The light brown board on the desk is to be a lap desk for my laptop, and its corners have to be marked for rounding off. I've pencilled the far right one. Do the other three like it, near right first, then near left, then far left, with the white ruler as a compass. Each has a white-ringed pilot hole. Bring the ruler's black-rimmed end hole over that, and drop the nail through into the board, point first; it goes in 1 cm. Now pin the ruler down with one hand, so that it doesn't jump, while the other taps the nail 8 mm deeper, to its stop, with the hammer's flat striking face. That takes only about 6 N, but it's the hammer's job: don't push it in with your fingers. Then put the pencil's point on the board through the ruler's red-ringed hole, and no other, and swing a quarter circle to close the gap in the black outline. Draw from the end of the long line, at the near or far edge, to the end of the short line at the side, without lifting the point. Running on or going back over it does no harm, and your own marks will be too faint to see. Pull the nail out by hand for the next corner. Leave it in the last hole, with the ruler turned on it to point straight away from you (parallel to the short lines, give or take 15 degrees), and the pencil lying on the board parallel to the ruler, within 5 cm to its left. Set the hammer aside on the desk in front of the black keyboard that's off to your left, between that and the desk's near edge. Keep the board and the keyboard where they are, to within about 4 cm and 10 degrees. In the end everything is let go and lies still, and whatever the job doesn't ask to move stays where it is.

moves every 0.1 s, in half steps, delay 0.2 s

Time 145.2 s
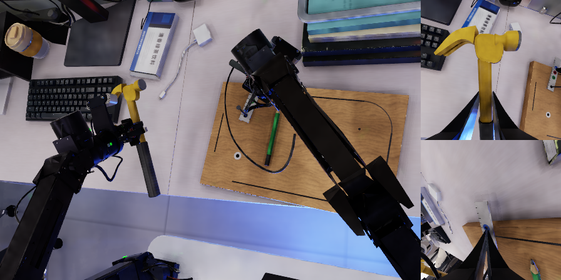C562 R432703337458585531569552450000 L367682315514576564599490490022

L563440541554560524490
L563440541554560524490
L562438539556558526490
L562438539558556526490
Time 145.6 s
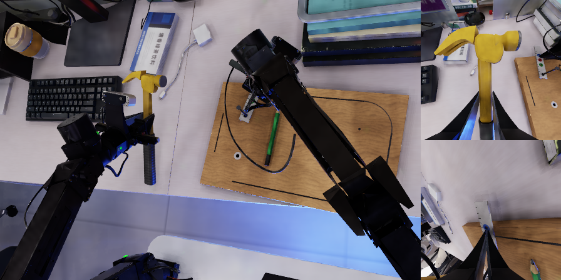C562 R432703337458585531569552450000 L375680319528565571590509457022

L562440537561556528490
L560440536563554527490
L560442534565552529490
L559440532567552529490
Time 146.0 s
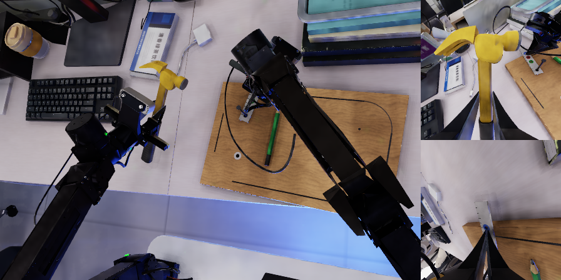C562 R432703337458585531569552450000 L384677324541552575569535437022

L557440530567550529490
L557440528569550530490
L554442524571548530490
L552442521573546530490
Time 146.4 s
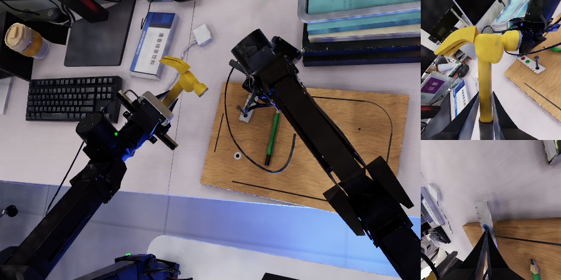C562 R432703337458585531569552450000 L391676329554541574542563435022

L547444519575544529490
L545444516577544529490
L542448512577542529490
L540450510579540529490
